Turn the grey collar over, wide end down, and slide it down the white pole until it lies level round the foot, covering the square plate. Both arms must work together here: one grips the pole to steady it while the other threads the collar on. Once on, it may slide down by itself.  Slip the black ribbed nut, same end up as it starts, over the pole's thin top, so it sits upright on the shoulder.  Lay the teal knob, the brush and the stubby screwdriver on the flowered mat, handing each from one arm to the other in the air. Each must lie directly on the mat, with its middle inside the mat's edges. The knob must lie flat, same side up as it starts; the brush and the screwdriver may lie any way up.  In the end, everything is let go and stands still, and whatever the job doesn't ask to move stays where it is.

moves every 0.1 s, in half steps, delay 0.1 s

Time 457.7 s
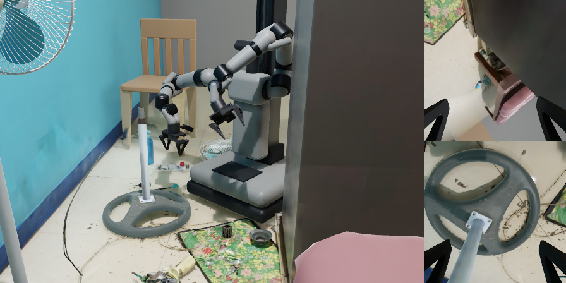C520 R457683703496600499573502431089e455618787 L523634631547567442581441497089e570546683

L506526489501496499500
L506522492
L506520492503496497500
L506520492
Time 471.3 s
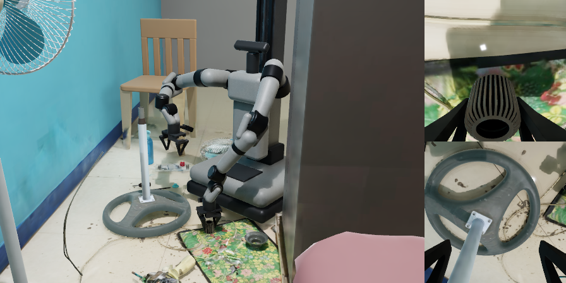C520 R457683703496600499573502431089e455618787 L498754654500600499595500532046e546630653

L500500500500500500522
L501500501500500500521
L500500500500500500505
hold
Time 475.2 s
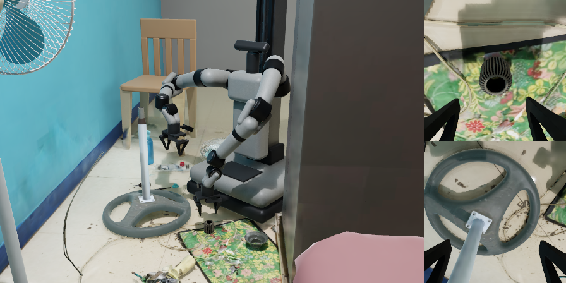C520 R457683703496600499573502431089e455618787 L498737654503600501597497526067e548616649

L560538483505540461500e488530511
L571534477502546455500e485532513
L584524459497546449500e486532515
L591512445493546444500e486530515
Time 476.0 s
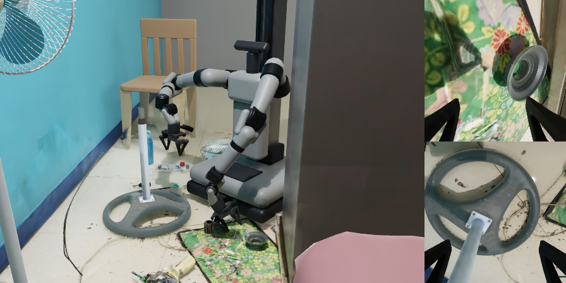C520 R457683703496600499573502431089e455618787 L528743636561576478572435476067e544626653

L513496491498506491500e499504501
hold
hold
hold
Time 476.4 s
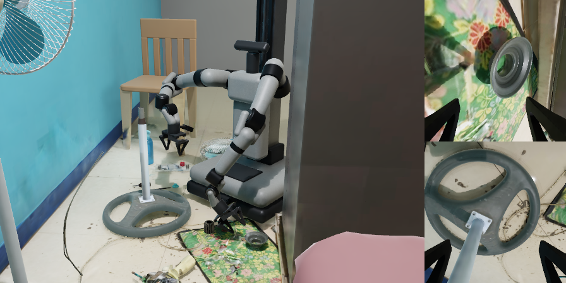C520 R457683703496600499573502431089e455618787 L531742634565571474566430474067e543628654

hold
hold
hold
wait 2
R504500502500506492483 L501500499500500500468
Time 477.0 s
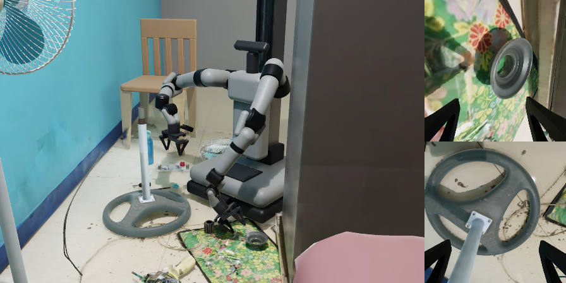C520 R457683703496600499573502431089e455618787 L531742634565571474566430473067e543628654

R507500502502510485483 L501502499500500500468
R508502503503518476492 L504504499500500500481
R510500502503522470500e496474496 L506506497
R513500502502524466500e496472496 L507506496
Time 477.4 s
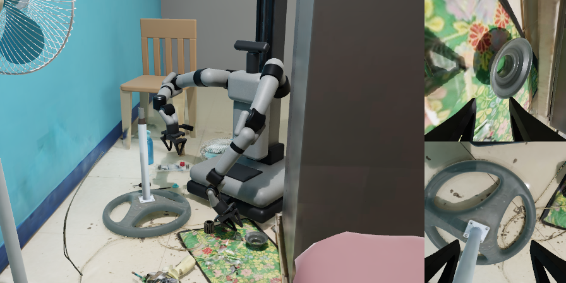C520 R459683704509600501567495426071e455618787 L531742634565571474566429473034e543628654

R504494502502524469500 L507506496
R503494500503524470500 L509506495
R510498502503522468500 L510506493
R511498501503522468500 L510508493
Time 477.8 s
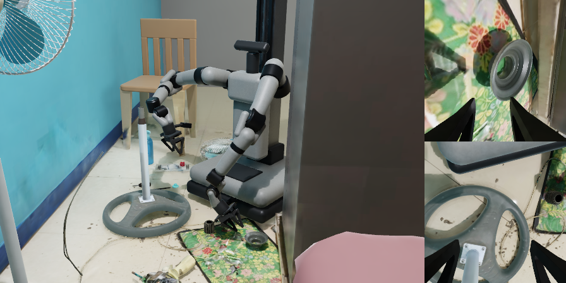C520 R461683704531595500552483416072e454615787 L532742634566571474565429473035e543628654

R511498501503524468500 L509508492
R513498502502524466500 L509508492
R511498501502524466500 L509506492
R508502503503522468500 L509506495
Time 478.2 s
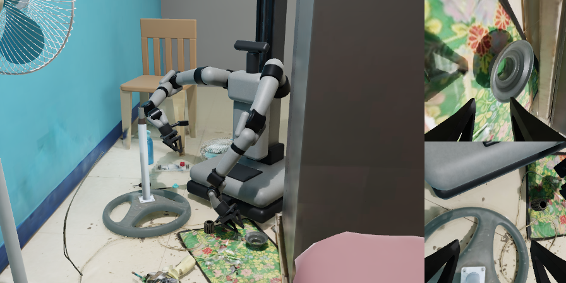C520 R463682704551586494534474409072e455615787 L532743634566571474566429473035e543629654

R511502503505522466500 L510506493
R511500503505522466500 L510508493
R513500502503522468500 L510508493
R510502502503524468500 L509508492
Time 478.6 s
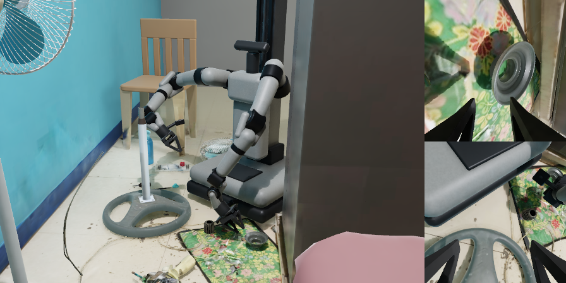C520 R465681704568572487513471405072e455617788 L533744634565571474566430473035e544629654

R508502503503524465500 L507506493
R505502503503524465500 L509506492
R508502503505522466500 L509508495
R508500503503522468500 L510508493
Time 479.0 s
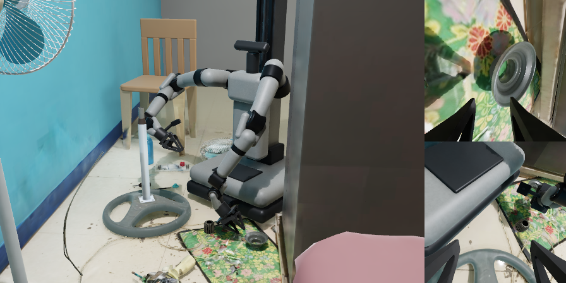C520 R467681704580555476491472405072e456619788 L533745634565571474566430473035e544630654

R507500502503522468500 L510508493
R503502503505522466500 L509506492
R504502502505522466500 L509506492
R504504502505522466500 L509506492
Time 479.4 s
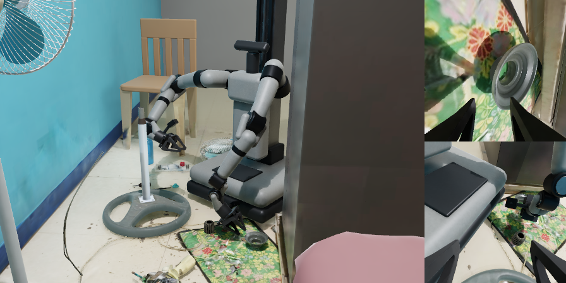C520 R469679704586536464471477407072e457621789 L534746633565571474566430473035e544630655

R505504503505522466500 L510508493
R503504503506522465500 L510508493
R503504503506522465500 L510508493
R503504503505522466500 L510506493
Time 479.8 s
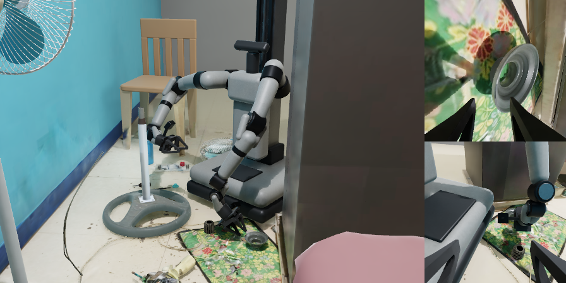C520 R469679703586516452453488413072e458623791 L535747633565571473566430474035e544631655

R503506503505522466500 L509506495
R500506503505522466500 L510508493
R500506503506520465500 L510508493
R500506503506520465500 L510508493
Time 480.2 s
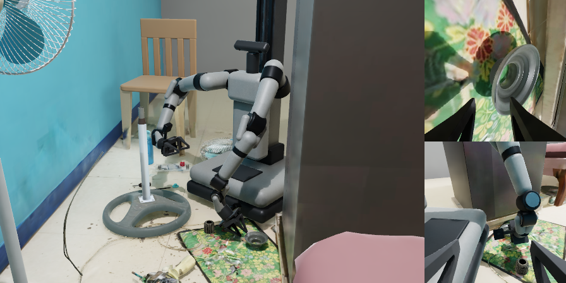C520 R470678703580497440440502420072e460625792 L536748633565571473566430474035e544632655

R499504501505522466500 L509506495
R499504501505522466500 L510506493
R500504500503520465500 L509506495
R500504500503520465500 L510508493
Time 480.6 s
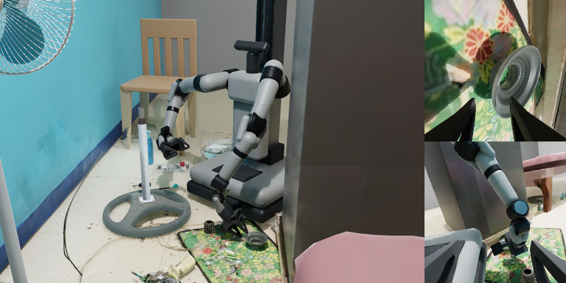C520 R469679703568481429431519430072e461627794 L537749632565571473566430474035e544632655

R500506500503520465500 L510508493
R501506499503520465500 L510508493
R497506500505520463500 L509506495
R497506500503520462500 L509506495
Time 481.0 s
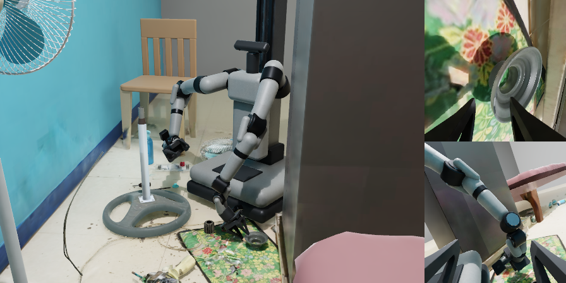C520 R468679703551468420429537440072e463629795 L538750632565571473566429474035e545633655

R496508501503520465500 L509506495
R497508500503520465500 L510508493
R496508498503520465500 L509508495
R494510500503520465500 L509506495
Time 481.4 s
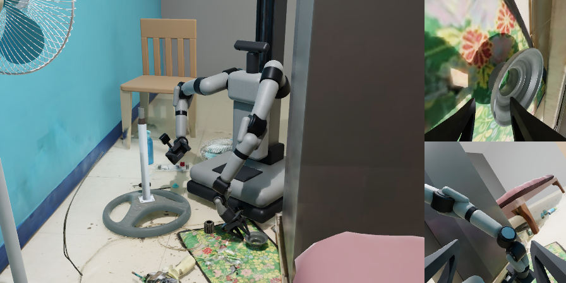C520 R467680702530459414433554450072e465631796 L539751631565571473566429474035e545634656

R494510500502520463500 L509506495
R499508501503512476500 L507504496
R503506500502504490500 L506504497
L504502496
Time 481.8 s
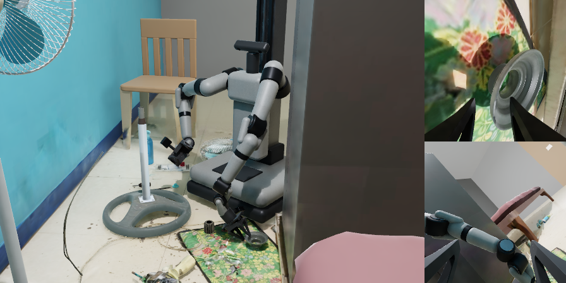C520 R466681702514455412439567457072e466632797 L539751631565571473566429474035e545634656

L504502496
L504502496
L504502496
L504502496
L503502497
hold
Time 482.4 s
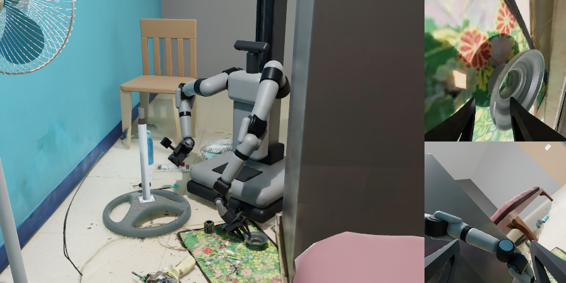C520 R466681702513456411439567457072e466632797 L540751631565571473566429474035e545634656

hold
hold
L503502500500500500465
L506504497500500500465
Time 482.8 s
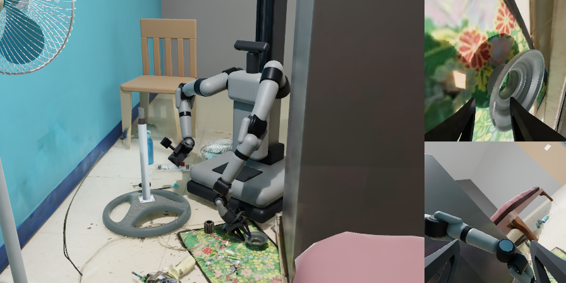C520 R466681702513456411440567458072e466632797 L540751631565571473566429474028e545635656

L506504497500498500479
L504504499500498500494
L488482511505498503494
L473460521511496506494
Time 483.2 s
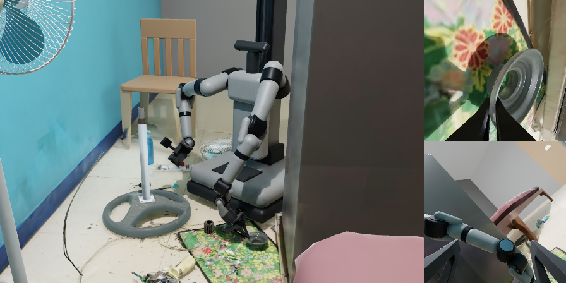C520 R466681702513456411440567458072e466632797 L540751630566570473565429473006e545634655

L451442536523492514495
L439434536529488517495
L433434539532488520495
L439440536532488517495
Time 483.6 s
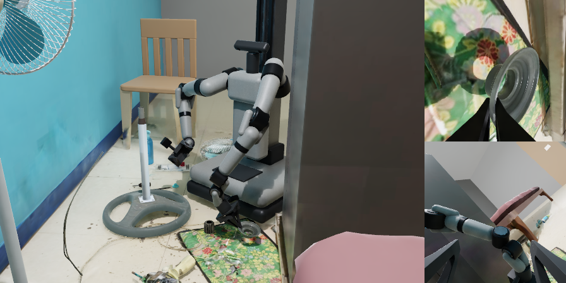C520 R466681702513456411440567458072e466632797 L531741638560579489573441466005e547625651

L443444541533488519495
L441444542533488519495
L441444542533488519495
L440446541533488519495
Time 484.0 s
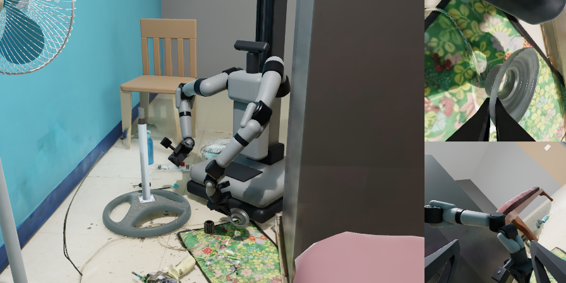C520 R466681702513456411440567458072e466632797 L519731646549586513582459460005e548618648

L442446544534490520495
L442446544534490520495
L443446538532488520495
L444446540532488520495
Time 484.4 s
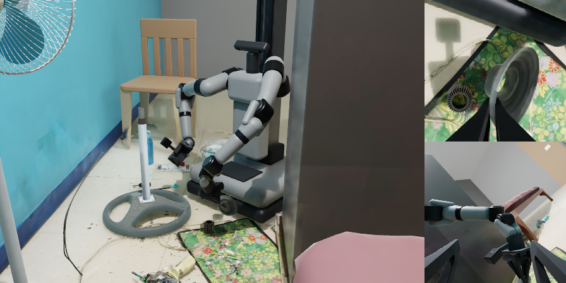C520 R466681702513456411440567458072e466632797 L508720655536586536589481458005e549616647

L446446538533490519495
L448446538534490520495
L450448540533490519495
L450446540533490519495
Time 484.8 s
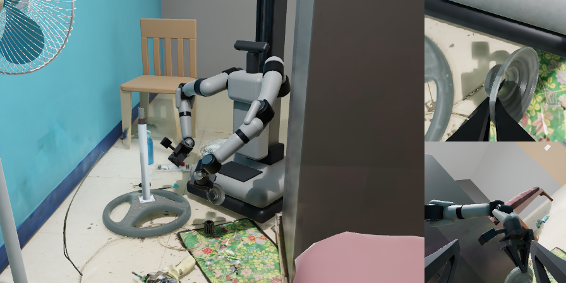C520 R466681702513456411440567458072e466632797 L496709663520579557593504463005e550617646

L451444536533492522495
L451444536533492522495
L456442534532492520495
L454440533531492523495
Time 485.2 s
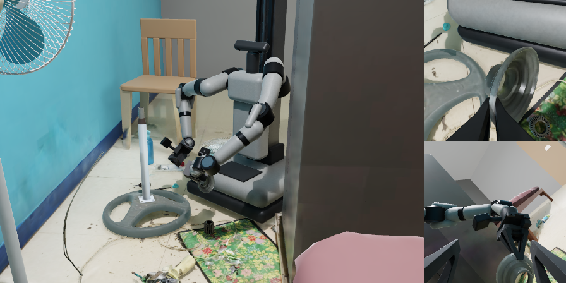C520 R466681702513456411440567458072e466632797 L486698671505566575593525472005e550620646

L453436534533492524495
L456436537533494524495
L457438539533494522495
L457436539533494522495
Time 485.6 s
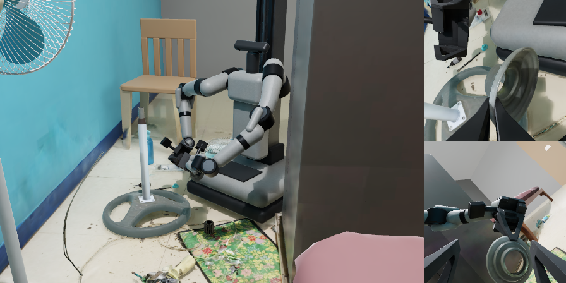C520 R466681702513456411440567458072e466632797 L478687676491549587589544485005e550624646

L452436543534494523495
L452438543534494523495
L470462530522498512495
L489484515508500506495
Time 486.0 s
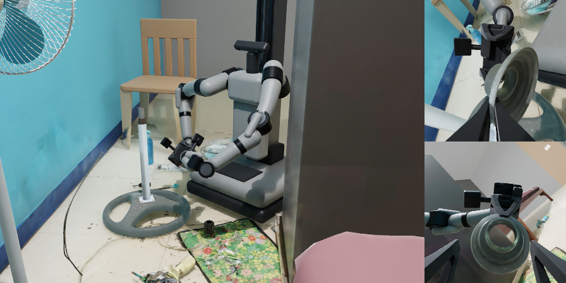C520 R466681702513456411440567458072e466632797 L469676683481527594582558500005e549628648

L496492501
L496492498
L497494500
L499494499
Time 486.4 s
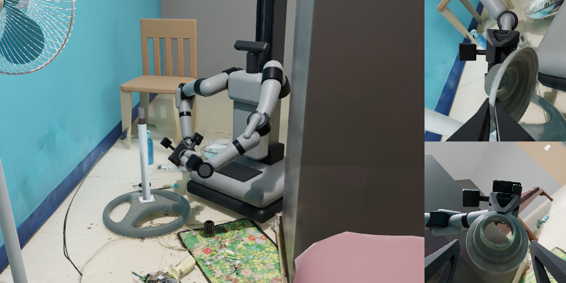C520 R466681702513456411440567458072e467633797 L469675684481525595581559501005e549630649

L499496499
L497494500
L497494500
L497494500
L497494500
L497496500
L497496500
L499496499
L499496499
L499496499
L499496499
L497496500
L497494500
L499494499
L499496499
L497496500
L497494500
L499496499
L499496499
R503500492499500499500 L497494500
R507500483497502497500 L497494500
R510502481495502497500 L497496500
R512500481493502495500 L499496499
R512502484 L499496499
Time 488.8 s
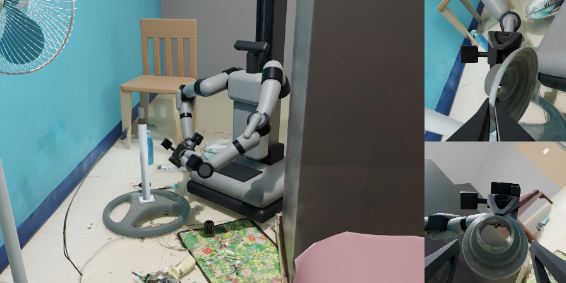C520 R467681700510454412441568457072e467635797 L469675684481525595581559501005e549630649

R509504486497500497500 L499496499
R506502489 L497494500
R503500492 L497496500
R500498492 L497496500
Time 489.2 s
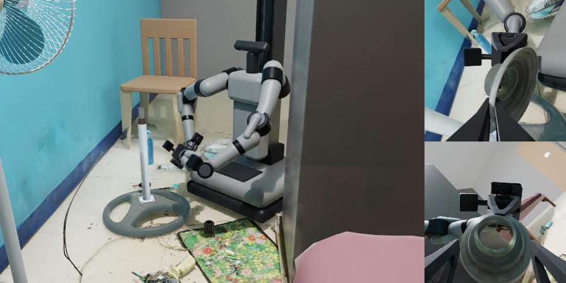C520 R468681697508452413443569456072e469638797 L469675684481525595581559501005e549630649

R502496490 L499496499
R503494489 L499496499
R502494490 L499496499
R501492489 L500496500
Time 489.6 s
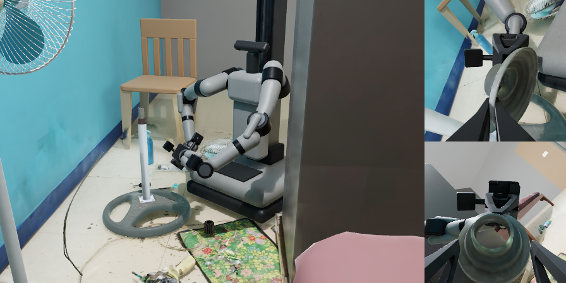C520 R469682696508453412443570457072e469638796 L469675684481525595581559501005e549630649

R502490487 L497496500
R503490489 L499496501
R503490489 L499496501
R503490489 L499496499
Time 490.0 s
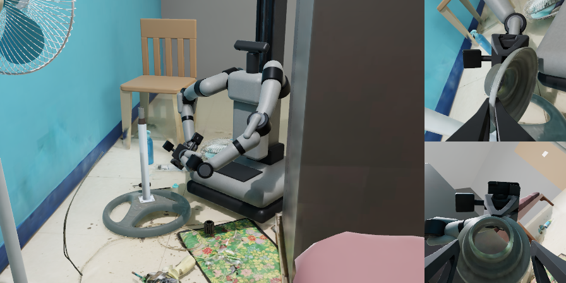C520 R469681695508453412443570458072e469639796 L469675684481525595581559501005e549630649

R502490487 L499496499
R502490487 L497496500
R502492490 L497494500
R502492493 L499494499
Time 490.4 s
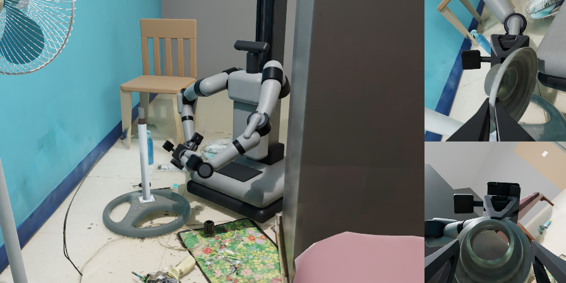C520 R469680693508453412443570458072e469639796 L469675684481525595581559501005e549630649

R502494496 L499496499
R503494497 L497496500
R503496497 L499494501
R503496497 L499494499
R501496499 L499496499
R500496497 L499496501
R501496499 L497494500
R501496499 L497496500
R500496497 L499496501
R501496499 L497494500
R501496499 L497496500
R500496497 L497496500
R500496497 L499496499
R501496499 L499496499
R500496497 L499494499
R501496499 L499496499
R500496497 L497496500
R500496497 L497494500
R501496499 L497494500
R500496497 L497494500
R500496497 L497496500
R500496497 L499496499
R501496499 L499496499
R500496497 L497494500
R500496497 L497494500
R500496497 L499496499
R502492496497500503460 L499496499
R502486493497500503460 L497494500
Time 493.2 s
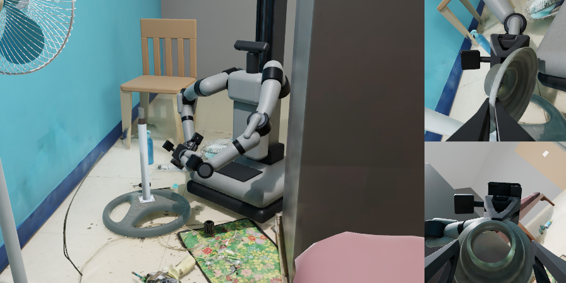C520 R469680692508453412443570457065e469639795 L469675684481525595581559501005e549630649

R502488496499500501460 L497494500
R499492499499500501460 L499496501
R499492499499500501460 L499496501
R499492499499500501460
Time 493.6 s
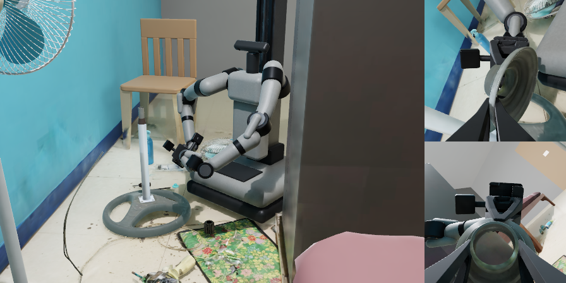C520 R469679692508453412443570457045e469639795 L469675684480525595581559501005e549630648

R499492499
R499492499
R500492497 L499496501
R500492497
R499492499
R499494499
R499494499
R499494499
R499494499
R499494499
R500494500
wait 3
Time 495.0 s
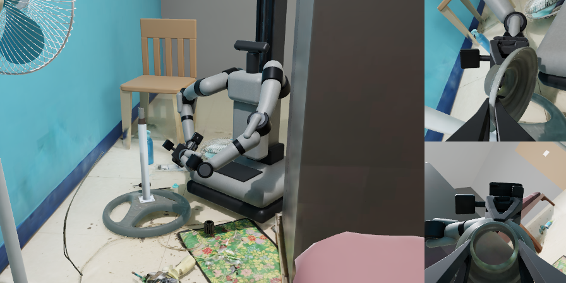C520 R469679692508453412442570457045e468638795 L468675684480525595580559501005e549629648

hold
L500500500501500499540
L500500500501500499540
L500502500500500500540
R499508501 L501502499500500500536
R499508501 L500502497499500499523
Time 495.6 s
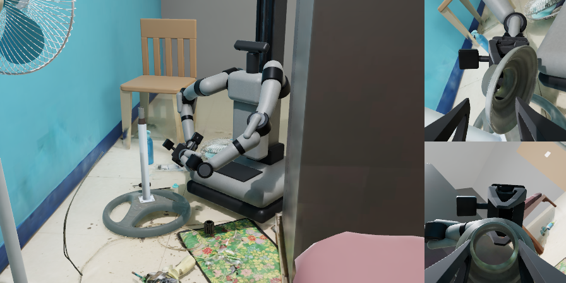C520 R469677691508452413442569456045e468638795 L468675684481524595580559501052e549630649

R501504501 L500502497499500499511
R500504503
R500504503
R500506503
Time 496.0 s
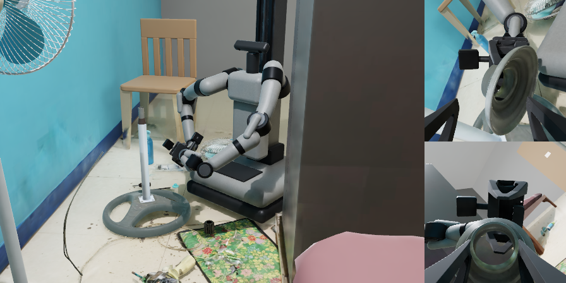C520 R469677691508451413442569456045e468639795 L468675684481525595580559501069e549630649

R500506503
R500506503 L504498486
R500506503 L504496478
R500504503 L501494472
R500504503 L503496473
R499504501 L504498478
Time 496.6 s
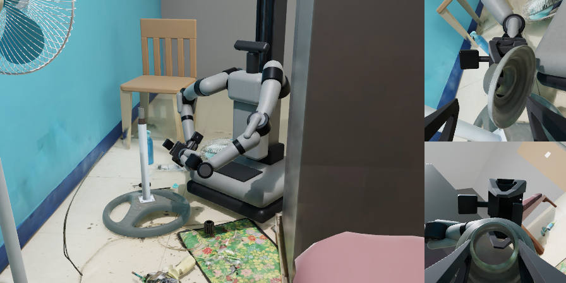C520 R469677691508451413442569456045e468639795 L469673682482525595581559500069e548630648

L503498479
R499504501 L503500476
R500504503 L504502478
R501504501 L504502480
